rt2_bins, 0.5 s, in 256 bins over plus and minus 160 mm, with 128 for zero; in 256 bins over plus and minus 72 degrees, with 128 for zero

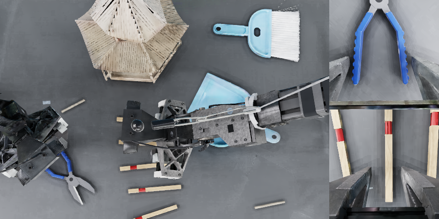R -24 23 18, 1 44 -90, 100 -4 0, 31. L -52 247 14, -25 -25 -94, -71 70 0, 68. Camera -171 -8 809, 27 1 -96, 2 -100 -1

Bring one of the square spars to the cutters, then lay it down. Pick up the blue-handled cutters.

0 129 127 125 128 128 128 140 128 129 129 128 128 128 1
